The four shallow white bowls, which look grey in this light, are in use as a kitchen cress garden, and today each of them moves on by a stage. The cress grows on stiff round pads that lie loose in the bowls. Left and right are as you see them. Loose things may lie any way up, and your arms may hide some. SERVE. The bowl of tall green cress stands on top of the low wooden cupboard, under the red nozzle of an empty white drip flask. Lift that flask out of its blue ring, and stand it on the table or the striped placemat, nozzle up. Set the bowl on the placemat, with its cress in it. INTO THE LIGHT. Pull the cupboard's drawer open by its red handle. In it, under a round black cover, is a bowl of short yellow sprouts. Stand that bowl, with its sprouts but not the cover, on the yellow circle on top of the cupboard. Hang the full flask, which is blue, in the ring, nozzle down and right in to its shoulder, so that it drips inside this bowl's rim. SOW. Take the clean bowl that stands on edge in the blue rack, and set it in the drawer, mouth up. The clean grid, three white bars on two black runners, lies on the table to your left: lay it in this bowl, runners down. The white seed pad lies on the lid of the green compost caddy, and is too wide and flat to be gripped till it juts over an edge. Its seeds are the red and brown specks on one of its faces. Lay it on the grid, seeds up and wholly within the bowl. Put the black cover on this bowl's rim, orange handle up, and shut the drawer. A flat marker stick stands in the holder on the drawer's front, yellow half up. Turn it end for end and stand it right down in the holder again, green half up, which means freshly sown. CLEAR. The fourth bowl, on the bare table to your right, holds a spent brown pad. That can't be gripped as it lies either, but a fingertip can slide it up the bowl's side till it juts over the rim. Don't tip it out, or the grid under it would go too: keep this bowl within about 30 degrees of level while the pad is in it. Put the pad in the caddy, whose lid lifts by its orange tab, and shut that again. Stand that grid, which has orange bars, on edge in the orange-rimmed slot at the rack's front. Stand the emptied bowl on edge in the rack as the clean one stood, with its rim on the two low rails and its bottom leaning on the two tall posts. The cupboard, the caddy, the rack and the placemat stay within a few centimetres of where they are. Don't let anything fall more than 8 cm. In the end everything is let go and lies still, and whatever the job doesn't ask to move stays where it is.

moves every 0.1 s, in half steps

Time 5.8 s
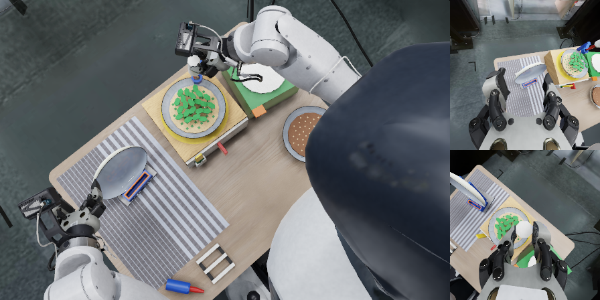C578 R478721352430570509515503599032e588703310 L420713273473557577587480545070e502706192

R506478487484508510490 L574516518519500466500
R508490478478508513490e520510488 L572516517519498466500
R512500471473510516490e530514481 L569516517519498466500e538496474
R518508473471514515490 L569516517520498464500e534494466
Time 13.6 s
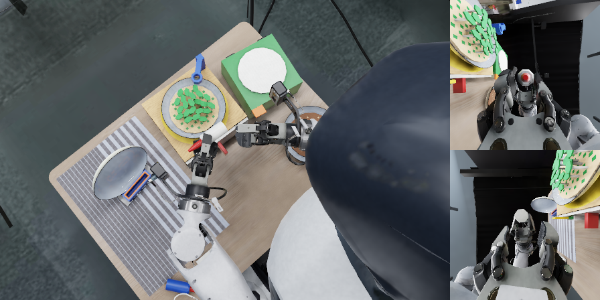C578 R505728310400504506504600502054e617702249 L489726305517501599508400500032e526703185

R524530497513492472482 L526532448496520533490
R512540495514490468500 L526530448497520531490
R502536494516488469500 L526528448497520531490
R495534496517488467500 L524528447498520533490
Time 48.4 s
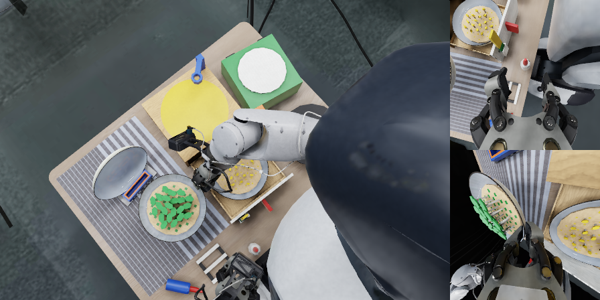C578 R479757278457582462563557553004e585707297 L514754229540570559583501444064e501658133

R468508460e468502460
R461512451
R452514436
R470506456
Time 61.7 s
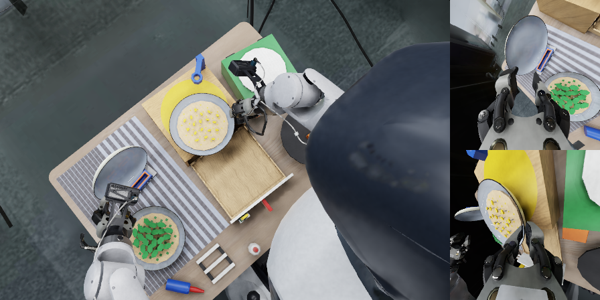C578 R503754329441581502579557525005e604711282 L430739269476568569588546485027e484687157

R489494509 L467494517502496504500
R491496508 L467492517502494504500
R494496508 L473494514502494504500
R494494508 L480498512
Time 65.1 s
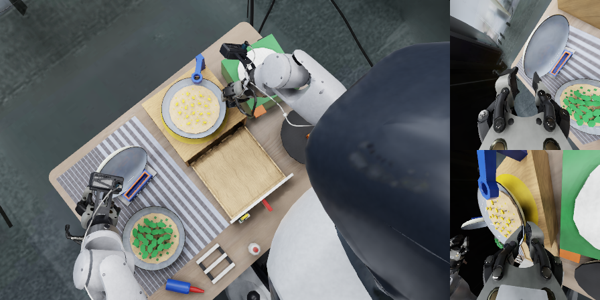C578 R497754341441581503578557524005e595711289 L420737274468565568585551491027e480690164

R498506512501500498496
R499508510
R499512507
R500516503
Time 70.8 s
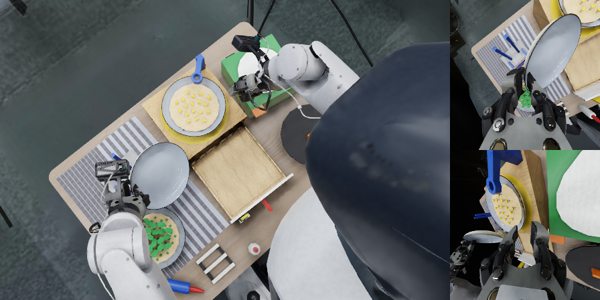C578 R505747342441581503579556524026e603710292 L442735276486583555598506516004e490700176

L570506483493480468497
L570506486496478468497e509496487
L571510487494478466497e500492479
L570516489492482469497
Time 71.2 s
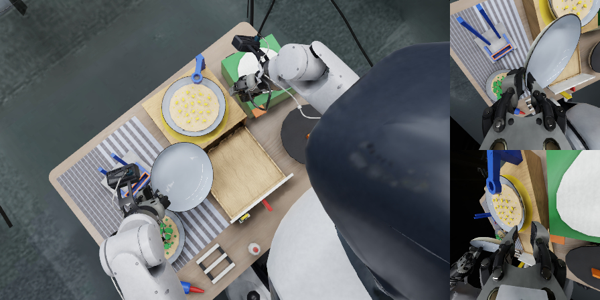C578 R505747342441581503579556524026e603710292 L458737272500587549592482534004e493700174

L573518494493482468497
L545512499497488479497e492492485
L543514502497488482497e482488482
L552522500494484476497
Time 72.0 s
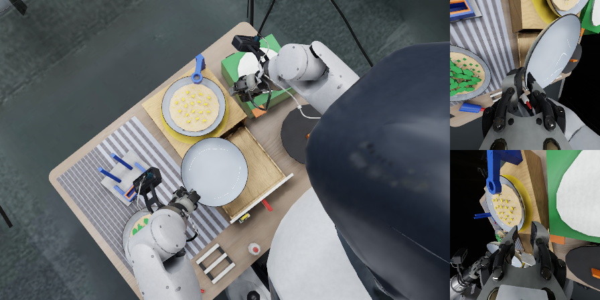C578 R505747342441581503579556524026e603710292 L480744274519587545573456553004e495700172

L546524511496488480497
L556528514495484475497e506502502
L552526510495488478497e493498496
L543532505494490482497
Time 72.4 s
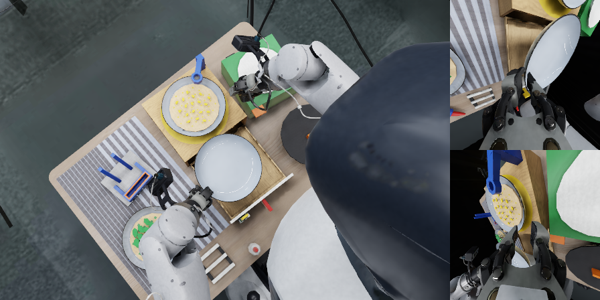C578 R505747342441581503579556524026e603710292 L489749276528585545560448560004e496700173

L541532511496488483497
L546532511496490480497
L530522505498494487497e496498499
L514524502500496494497e484496494
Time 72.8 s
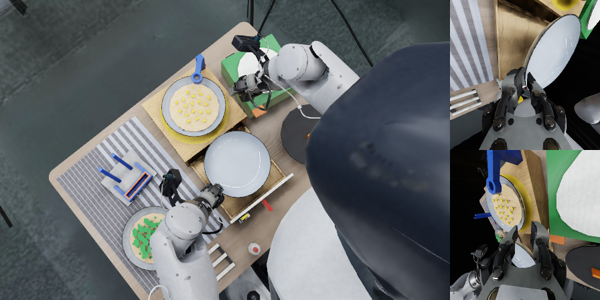C578 R505747342441581503579556524026e603710292 L496754278533582546551443565004e499701174

L503528497
L503526500
L503522500
L504518501498500499497
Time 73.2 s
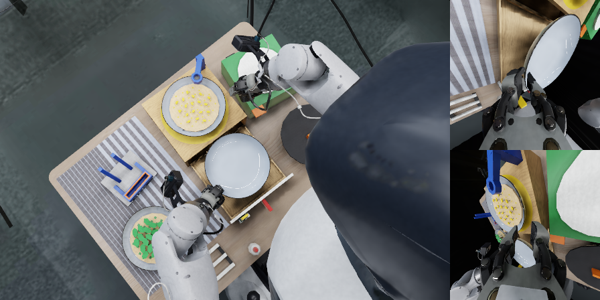C578 R505747342441581503579556524026e603710292 L496758277533582546551443565004e498701173

L504516501
L503514503
L502514501500500497497
L502514501e492500501
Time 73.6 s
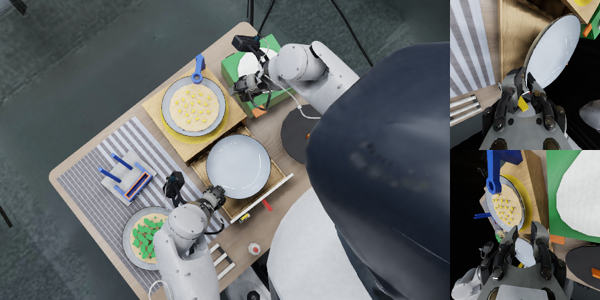C578 R505747342441581503579556524026e603710292 L497761277534582545550443565004e499701174

L499508502e492498501
hold
hold
hold
L500526500502498504497
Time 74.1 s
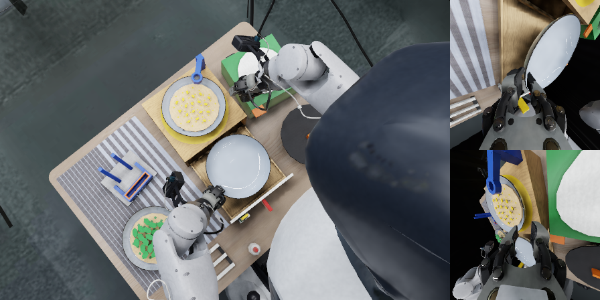C578 R505747342441581503579556524026e603710292 L496762278534582546550443565004e498701174

L500544497502498507497
L506550492500500506497
L507540495500500506497
L505522497
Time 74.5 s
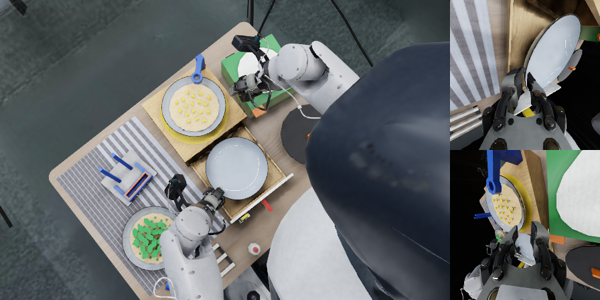C578 R505747342441581503579556524026e603710292 L496770277529583547552445565004e500701174

L505518497
L503518500
L503520500
L500516503
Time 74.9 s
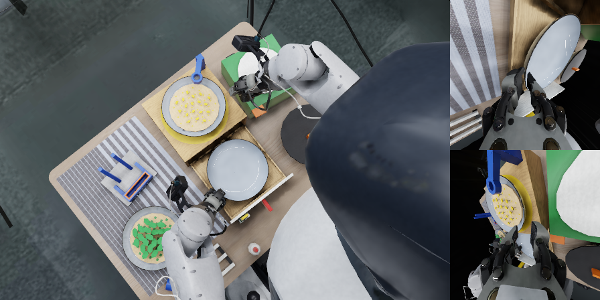C578 R505747342441581503579556524026e603710292 L497774277530583547552445565004e501701174

L500514503
L502514501
L502514501
L500512500
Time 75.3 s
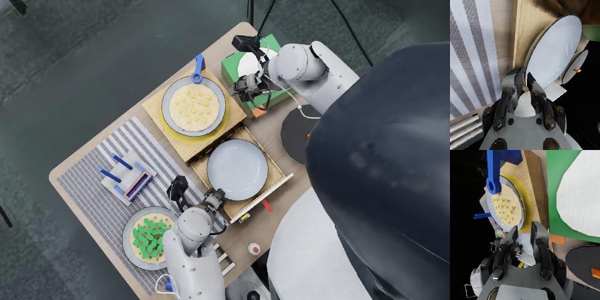C578 R505747342441581503579556524026e603710292 L497776277530583547552444565004e501702175

L501508498
L501506498
L503506497
L503506497
L503504497
L503504497
L503506497
L503504497
L503504497
L503506497
L503504497
L503504497
L503504497
L503504497
L503504497
L503504497
L503504497500500500523
L503504497500500500523
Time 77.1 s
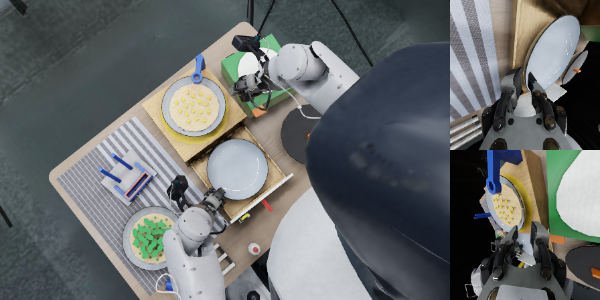C578 R505747342441581503579556524026e603710292 L497776278529583548552444564007e501702175

L501504496498500499518
hold
hold
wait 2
L487466476500506503500
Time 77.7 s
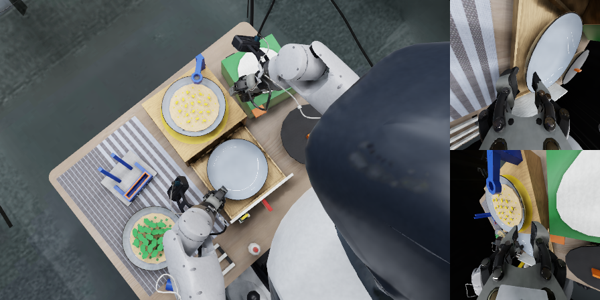C578 R505747342441581503579556524026e603710292 L497776276530583547553444564025e500701174

L475430452502510504500
L474436447507522511500
L489460451508532515500
L498478456508534515500
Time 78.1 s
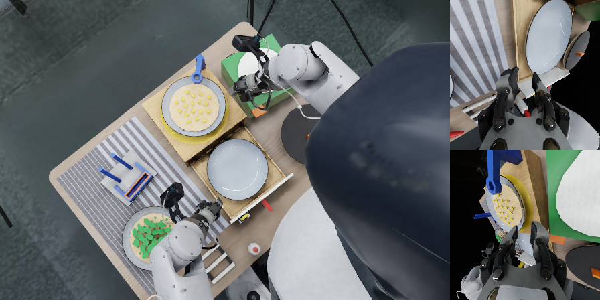C578 R505747342441581503579556524026e603710292 L494765267532583546567446551025e495696165

L500484460508534515500
L498490462508534515500
L500490463508534515500
L501490464507534516500
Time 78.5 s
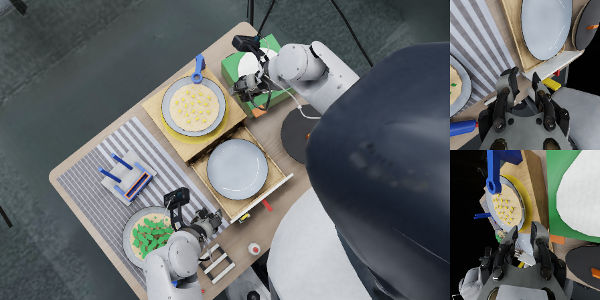C578 R505747342441581503579556524026e603710292 L493763260534584543582451529025e489690159

L503488463508536515500
L503490463508536515500
L501492462508534515500e484472476
L503494463508534515500e487474478
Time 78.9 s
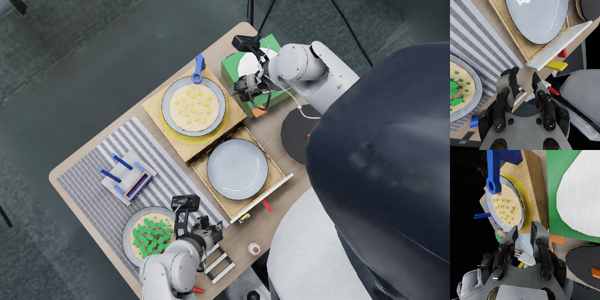C578 R505747342441581503579556524026e603710292 L493761253536585539591460504025e484684154

L500496463508534515500
L500498463508534515540
L500500463508534515540
L502504460507536514540
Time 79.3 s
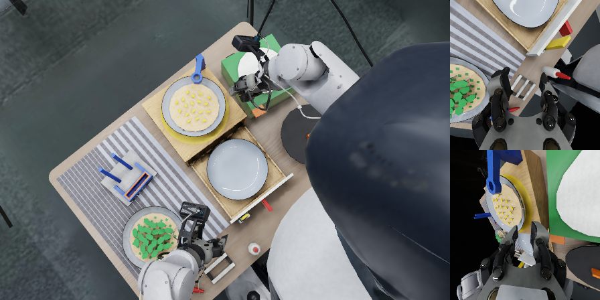C578 R505747342441581503579556524026e603710292 L493761246536586536593470478061e480678150

L501506459507536514540
L501510459508534515534
L501514459508534515520
L502518454507536514507
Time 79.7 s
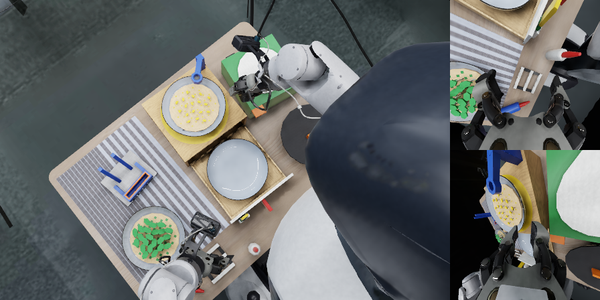C578 R505747342441581503579556524026e603710292 L492762239535588533588481457100e477673148

L499522455507536514500
L498524456505532512500
L501520462505526510500
L502516467505522507500
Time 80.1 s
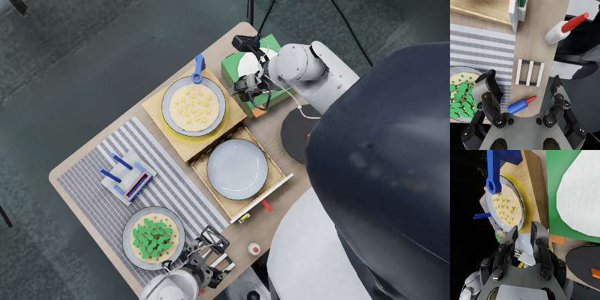C578 R505747342441581503579556524026e603710292 L491767231534589530576493436101e474668146

L503510479502512504500
L501510483500510503500
L502508486502510504500e478484505
L501510483502512504500e476480506
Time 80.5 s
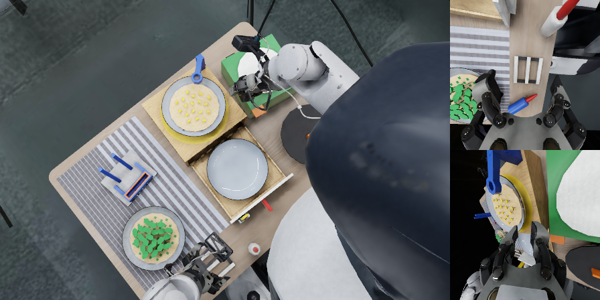C578 R505747342441581503579556524026e603710292 L491768228534590529571496430101e471665146

L500508484502512504500
L499508486502510504500
L499506486502510504500
L500506487502508504500
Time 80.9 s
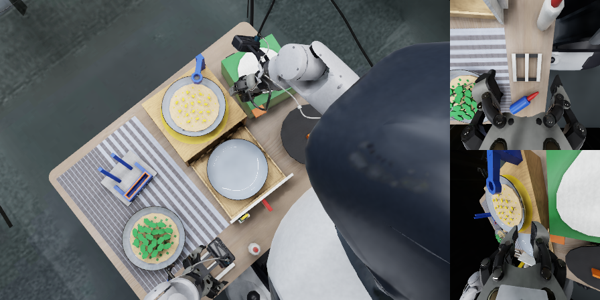C578 R505747342441581503579556524026e603710292 L491770226533590528566500425101e469663147

L502504491
L502502494
L503500497
hold
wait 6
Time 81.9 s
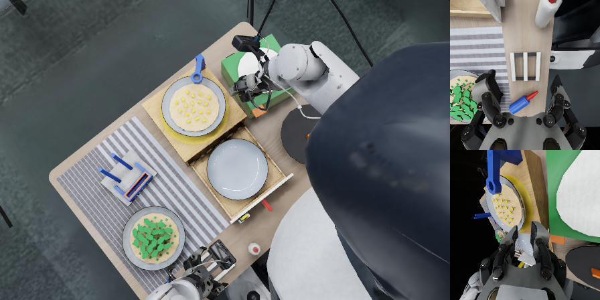C578 R505747342441581503579556524026e603710292 L491770225532590528565500424101e469664147

L504524501
L506542502
L506546505
L502534507
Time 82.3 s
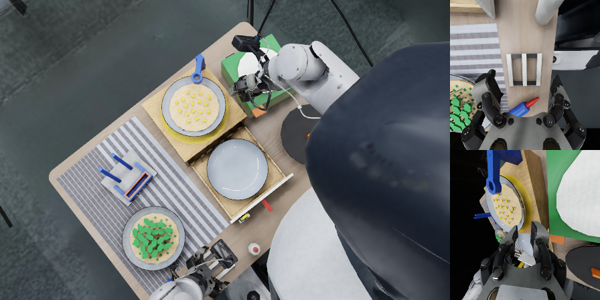C578 R505747342441581503579556524026e603710292 L492777225532590528565500424101e472669148

L503526505
L502522504
L502520504
L500518503e494510510
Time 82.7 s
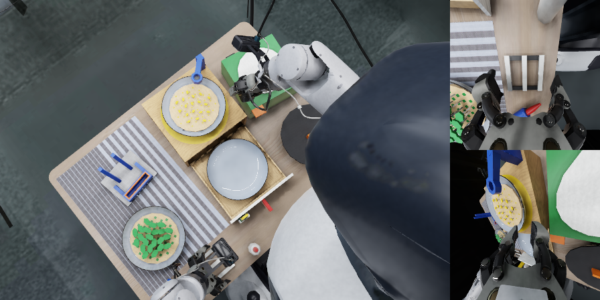C578 R505747342441581503579556524026e603710292 L493781226532590528565500424101e474672149

L502516504e492508512
L500514503
L499514504
L499512504
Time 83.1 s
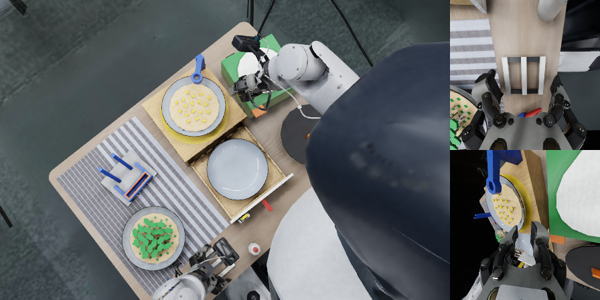C578 R505747342441581503579556524026e603710292 L493784226533590528565500424101e473673151

L497506503500500500460
L499502502498500499460
L499500502500500500460
L499500502500500500460
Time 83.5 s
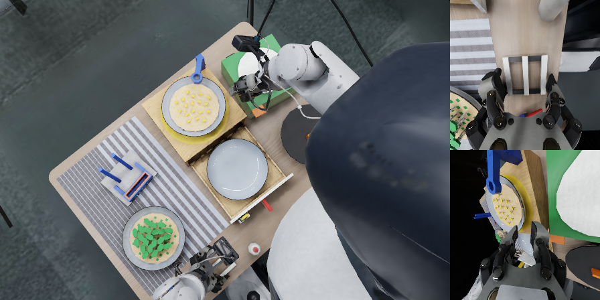C578 R505747342441581503579556524026e603710292 L493785226533590528565500424083e473674151

L499500502500500500460
L500500500500500500460
hold
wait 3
R501500508504492495474 L499470502
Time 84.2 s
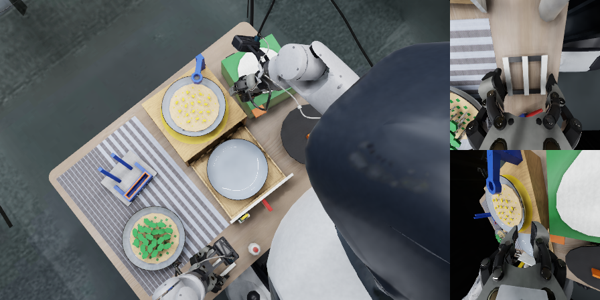C578 R505747342441581503579556524026e603710292 L493785226533590528565500424083e473674151

R503500515508482494474 L499440502
R505498522511478493486 L499426502
R504500517507486495500 L500452500
R504500517507484495500e515484550 L501454508
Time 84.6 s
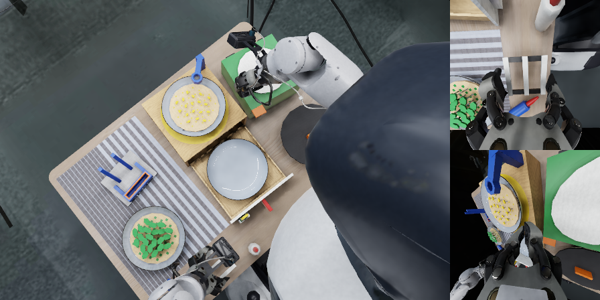C578 R505747345445583499577551537000e603708300 L493772227533590528565500424083e469666148

R504500517509478492500e516478561 L499440517500498500490
R509502526513478490500 L497436521
R505500525511476493500 L496454539500496500490
R506502524511474493500 L496466560500494500490
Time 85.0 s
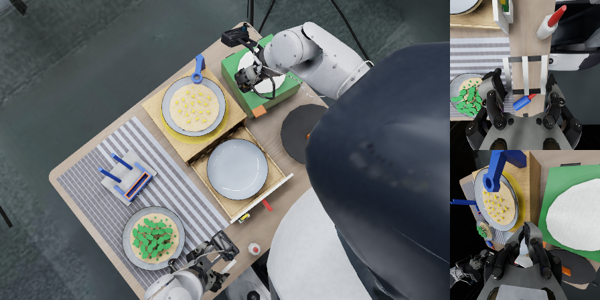C578 R506747348449586497572544554000e605705309 L493762232532591527567498426083e467663149

R506500524511480493500e508474552 L494472569504492501490
R504500520509480492500e510470553 L494480571504492501490
R508502525511478491500 L497488574501492498490
R506500526509478492500 L495488583503492500490e499558547
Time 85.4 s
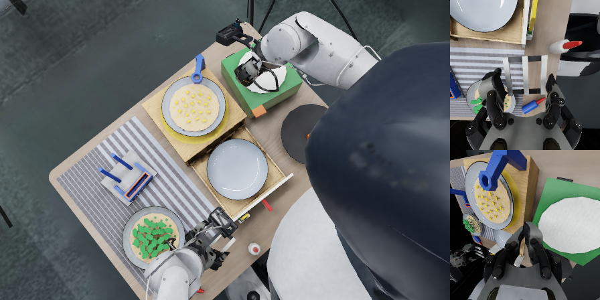C578 R507748352454589495565537567000e605700318 L492759245531590530571499430083e470674153

R503498515507488495500 L493492557e489530535
R503498515507486495500e506476534 L494494553503496500490
R504500514508480494500e505470541 L495496564500494500490
R508500528512478492500 L495490580503492500490
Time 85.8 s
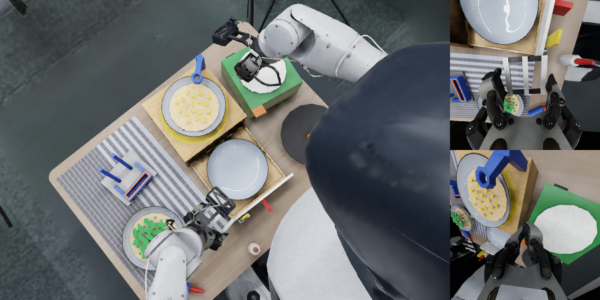C578 R508748354458591494558532574000e605696323 L492758255529591531573499432083e470681160

R504500520508486497500 L497492556
R504500517507486495500 L503498552500496500490
R504502517508482494500e498472530 L511504562500496500490e502536557
R503500521509480492500e497466537 L516500580503494500490e504540566
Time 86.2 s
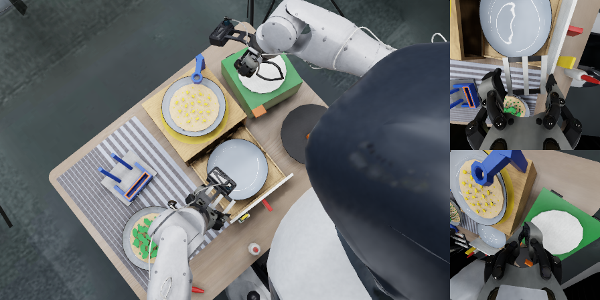C578 R508748357463592494548525584000e604692328 L493758269528590533576500435083e471689171

R507498519508486494500 L510500550
R506498518507486495500 L519504548
R504500517508480494500 L527514555
R505500522511478493500 L538514566501498498490
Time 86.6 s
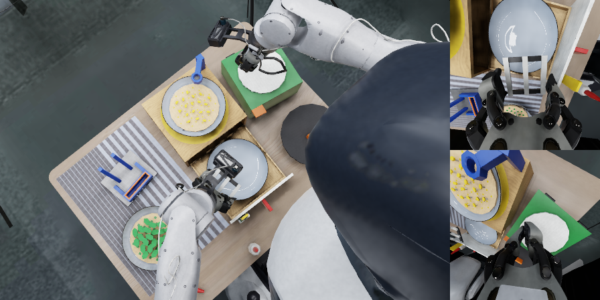C578 R509749361467594495538518591000e603688332 L497760279527590533577500436083e474695180

R501498514505486497500e499474523 L523508544
R502500513507484495500e496470526 L526514540
R509500526512478492500 L534524547
R505498525511480493500 L539522547
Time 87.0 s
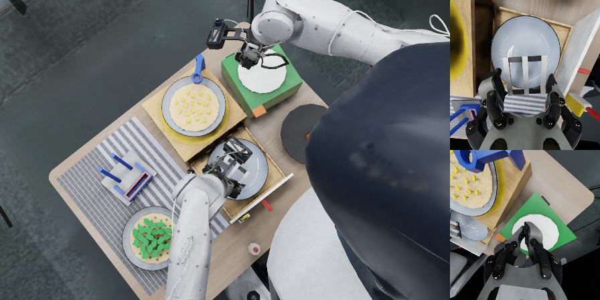C578 R510749364471596496526512596000e601684336 L504763288527590534578500437083e478699189

R505500525512476492500 L527528536
R505502525513468490500 L519538530
R504500527515466489500e481468523 L516542521
R504498529515466489500e481466523 L513540516
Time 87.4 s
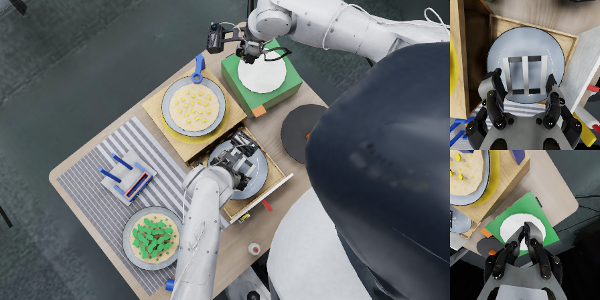C578 R511750368477597499508503600000e598681338 L507770293528590534578500437083e481702195

R507498535515466489500 L505538510
R507500538515468489500 L502534504
R504500529513466490500 L499528502
R501498527513466490500 L500524503
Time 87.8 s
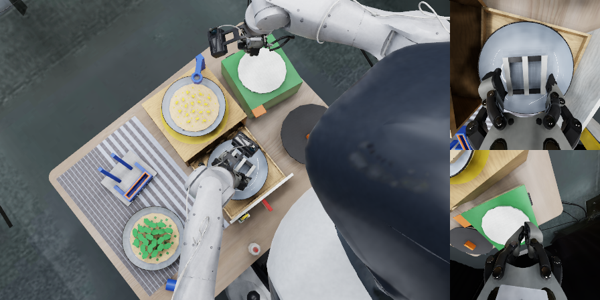C578 R514750375486599505480492598000e595676341 L508777294528590534578500437083e482702197

R502500525513470490500 L500516503
R500500521512474492500e490476512 L499510502
R501500517510478495500e492476512 L499506504
R504496514505488497500 L500504503
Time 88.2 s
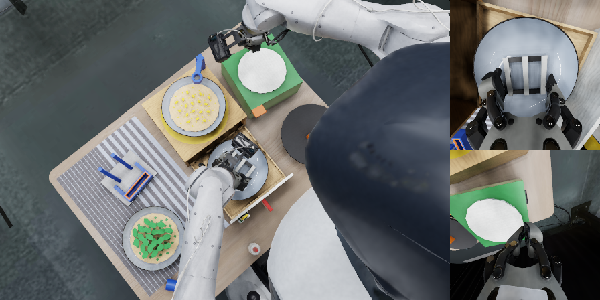C578 R513750378489599510464487592000e593673343 L508779293528590534578500437083e483702197

R504498514505490497500
R502500513507486495500 L499500502
R503500515507484495500 L499502502
R500498513507484495500
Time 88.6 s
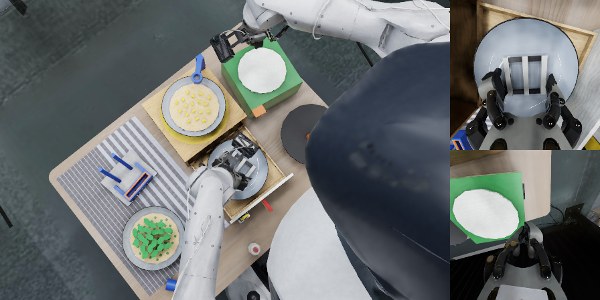C578 R515750382491599513455484588000e592672343 L508779294528590534578500437083e483702197

R498498509505490497500e494482508
Re495484506
R500498503
R502498504
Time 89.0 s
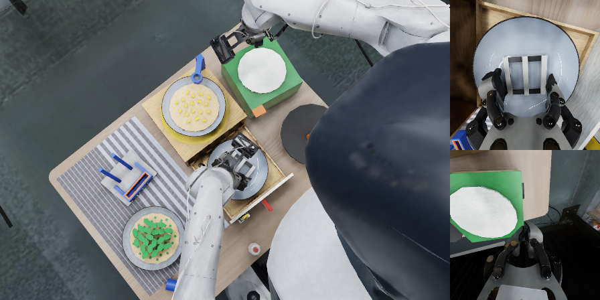C578 R515750382492599515452483586000e592670344 L508780294528590534578500437083e483702197

hold
hold
hold
R499528502 L502500501500500500516
R500556503498498499500 L502500501500500500516
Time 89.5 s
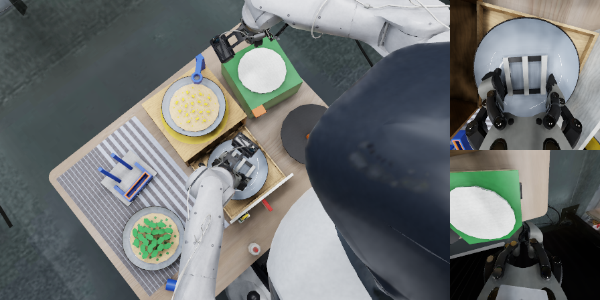C578 R515753383491598515452482586000e591670344 L508780294528590534578500437089e482702197

R502558494 L500470500500500500514
R501540493 L497440500
R498528493 L496424502
R500520494 L498448499
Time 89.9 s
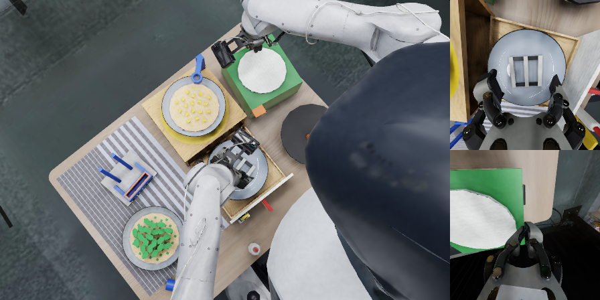C578 R515760383492599514451484586000e589673342 L508769294527590534578500437097e481702196

R504510483 L482456490503494500500
R509504474e520492507 L467450480501490498500
R515502470e526492509 L460448479503488500500
R517500480 L453458478504486498500
